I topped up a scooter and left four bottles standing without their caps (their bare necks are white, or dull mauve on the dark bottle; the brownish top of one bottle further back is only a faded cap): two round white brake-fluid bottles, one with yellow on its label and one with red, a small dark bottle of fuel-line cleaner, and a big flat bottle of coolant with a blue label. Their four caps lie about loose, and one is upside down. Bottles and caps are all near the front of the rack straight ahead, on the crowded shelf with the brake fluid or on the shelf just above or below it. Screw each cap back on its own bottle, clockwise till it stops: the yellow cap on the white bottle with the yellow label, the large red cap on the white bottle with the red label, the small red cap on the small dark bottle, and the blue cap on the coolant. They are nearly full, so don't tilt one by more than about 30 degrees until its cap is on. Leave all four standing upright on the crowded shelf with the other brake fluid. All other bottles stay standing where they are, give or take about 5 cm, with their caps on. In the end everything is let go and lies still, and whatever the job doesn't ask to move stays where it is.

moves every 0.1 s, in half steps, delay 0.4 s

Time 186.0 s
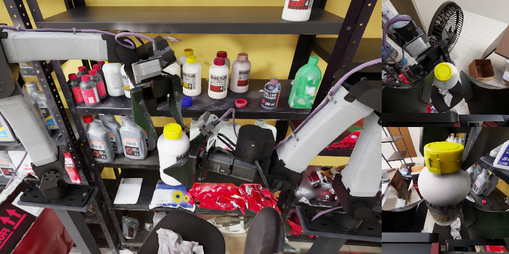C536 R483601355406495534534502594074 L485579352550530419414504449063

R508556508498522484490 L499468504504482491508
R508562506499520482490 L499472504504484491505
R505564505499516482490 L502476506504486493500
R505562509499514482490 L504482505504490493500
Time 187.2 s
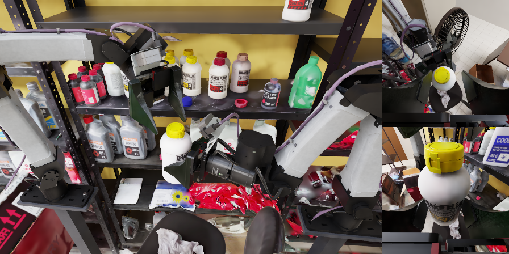C536 R484602357411493546545503589074 L486574353558528424420502440071

R499512498 L503504503
R499506498 L501504502
hold
hold
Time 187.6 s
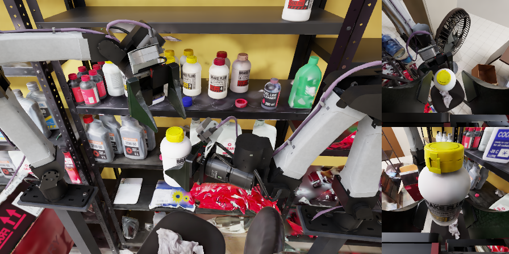C536 R485606358412497547547501588074 L486572353560528425421506439071

hold
hold
hold
R510490526500508500490 L506490500496496501490
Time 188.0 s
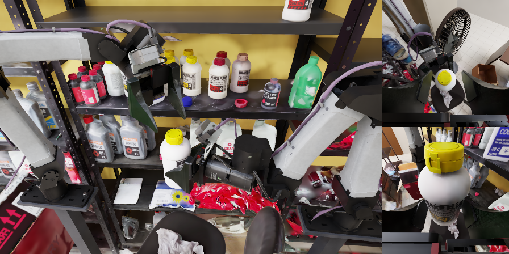C536 R485607357412499547547500588074 L486573353560528425421506439071

R522480554502518499490 L510476499490490501490
R530472579502526501490 L516464500485486500494
R528466571503524503490 L512466499487488499500
R532450576504528507490 L510454497488488495500
R534438576505528509490 L509446495486486494500
R537432585505532509490 L511442495484484494500
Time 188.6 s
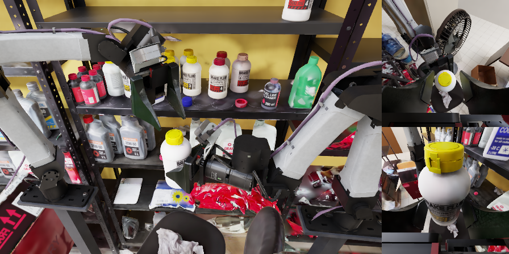C536 R486608359413501549549499587074 L487572353561527426422503437062

R531438572503528510490 L509450495488488495500
R529434573503528510490 L512448497486488496500
R527430573505528511490 L512448497484486494500
R531420587505532511490 L513442496481484493500
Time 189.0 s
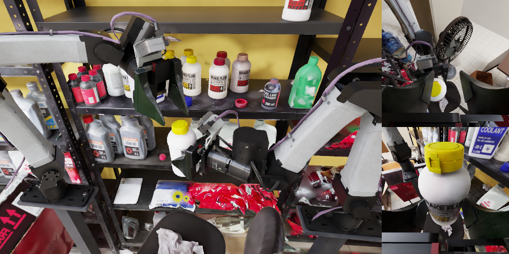C536 R490607370419502559559497581074 L489568353565522428426498433062

R526424572506526513490 L507448496488486493500
R528422571506526513490 L510442499485486492500
R533424572505528511490 L510440499483484490500
R538420583507532510490 L513436501478482489500
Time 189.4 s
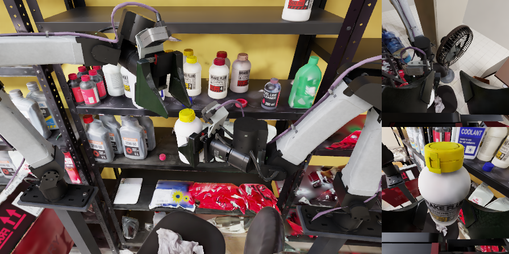C536 R494605380428502569569495572074 L491564353569517430430493429062

R532424568507526510490 L508444500485484490500
R534422569508526512490 L510438499482484488500
R537422571505526511490 L511436501480482487500
R542416582507532510490 L513432501475480486500
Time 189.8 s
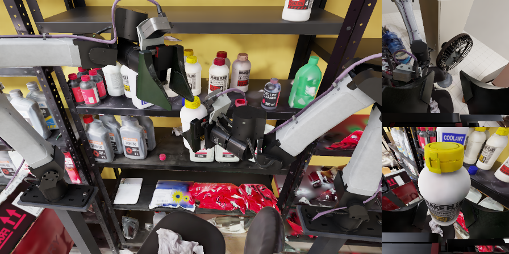C536 R498600390437501577577495563074 L493559353574511433435487426062

R535422565508526512490 L509440502482484486500
R537422564508526512490 L507434504479484485500
R540426568507526510490 L508432506477482484500
R546422583507530510490 L510428506472480483500
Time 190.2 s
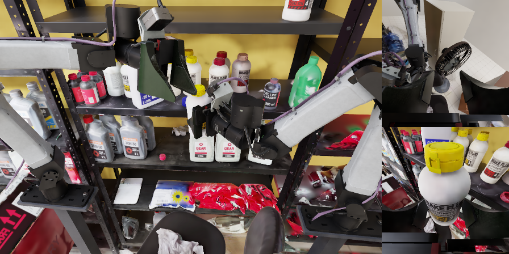C536 R503596400447500585584494553074 L495554353578504437439481423062

R537430566507524509490 L505436505477484486500
R537440566504524507490 L504434507476482482500
R534452569504524505490 L505432509474482480500
R538454583504526505490 L505430511469480480500
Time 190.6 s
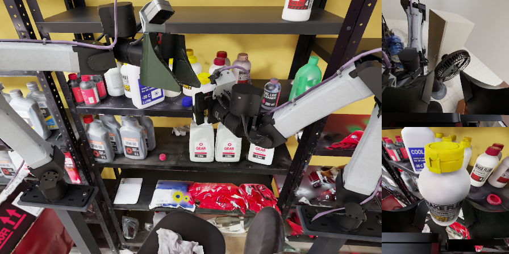C536 R507591410458497591590494542074 L498549354582497442443474422062

R532464570503522503490 L502434508476484482500
R519490561502514501490 L503428512471482479500
R506510557 L507422517464480477500
R497522563 L508418523455478473500
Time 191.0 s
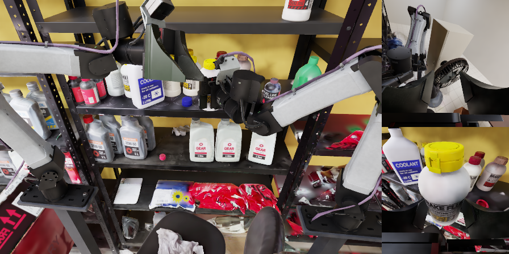C536 R513584420469494595595497531074 L500545355585488449448466422062

R497516569 L510416526450476470500
R493486573507496510490 L511420532448476469500
R486460577511494516490 L512422536446478470500
R483456573513492517490 L512428542446478470500
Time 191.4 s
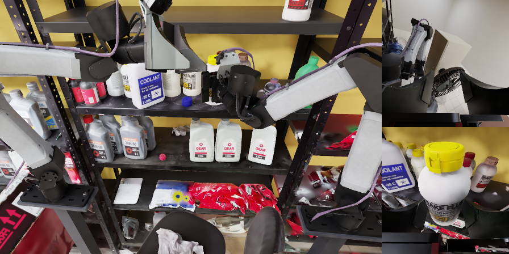C536 R517587429478496597597495522074 L501538356587477457451459423062

R484472567513492515490 L510432543444478470500
R485482544510492514490 L502444535458484475500
R487494527508492512490 L497458526472488481500
R485490515510492514490 L493470521483492484500
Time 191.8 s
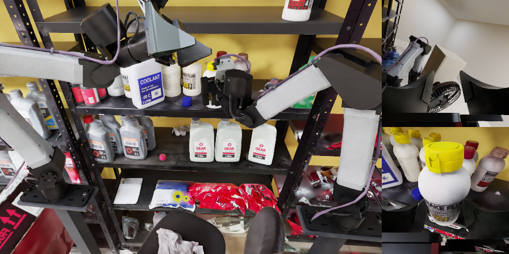C536 R518594439480499598598492520074 L504530359588461472453447429062

R487488512513494515490 L494478514489494489500
R491492511511494516490 L496484509491496490500
R494496510510496514490 L498488509492496492500
R496490507508496512490 L498490507494498493500
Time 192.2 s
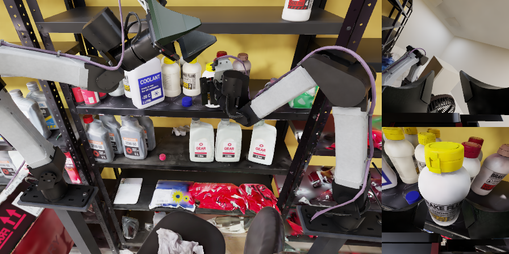C536 R517598445479499598597491521074 L505525362586450485454440435062

R497492505508496512490 L499494502
R499496504507496510490 L498496501
R499502504507496510490
R499508504505496509490
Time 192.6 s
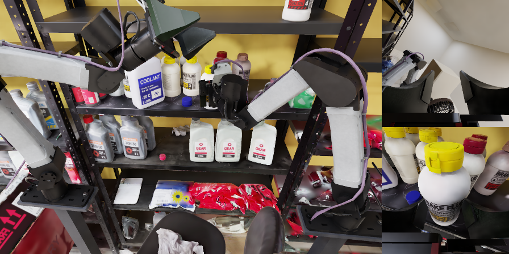C536 R516600445478497598597493521074 L505523363584447488453439436062

R499512504504496507490
R499512504502496506490
R499510504501496504490
R499512504
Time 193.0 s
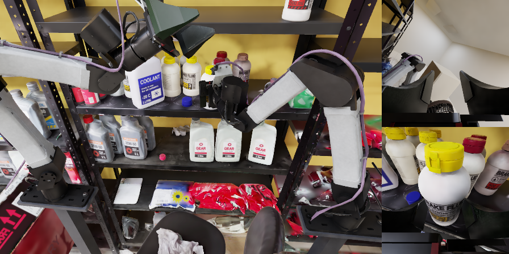C536 R516601446479494597598495521074 L504522364583445489452439437062

R501512504
R501512504
R501510504
R499510504
